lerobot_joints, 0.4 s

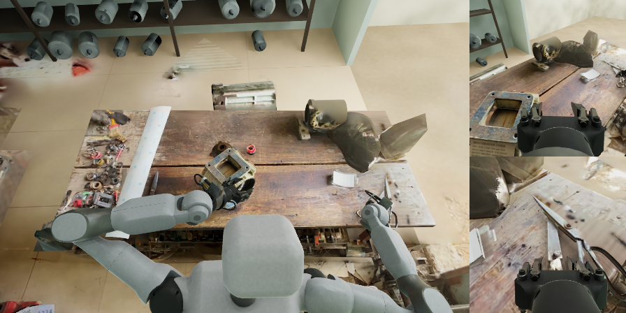R joints 65 -17 -112 101 113 -19 49, 409 -679 10, 45 -46 -77, -72 -70 0, 48. L joints 116 39 -110 -135 -138 28 -42, 392 -32 332, 58 -58 -57, -71 -71 -1, 62. Camera -96 3 1285, 55 1 -84, -3 -100 -3
{"right_j1.pos": 65.3, "right_j2.pos": -17.3, "right_j3.pos": -111.6, "right_j4.pos": 100.7, "right_j5.pos": 112.8, "right_j6.pos": -19.4, "right_j7.pos": 49.4, "right_grip.pos": 53, "left_j1.pos": 116.4, "left_j2.pos": 38.9, "left_j3.pos": -109.8, "left_j4.pos": -135.4, "left_j5.pos": -137.9, "left_j6.pos": 28.0, "left_j7.pos": -42.4, "left_grip.pos": 69}

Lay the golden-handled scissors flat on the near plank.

{"right_j1.pos": 65.3, "right_j2.pos": -17.3, "right_j3.pos": -111.6, "right_j4.pos": 100.7, "right_j5.pos": 112.9, "right_j6.pos": -19.4, "right_j7.pos": 49.4, "right_grip.pos": 0, "left_j1.pos": 116.4, "left_j2.pos": 38.9, "left_j3.pos": -109.8, "left_j4.pos": -135.4, "left_j5.pos": -137.9, "left_j6.pos": 28.0, "left_j7.pos": -42.4, "left_grip.pos": 69}
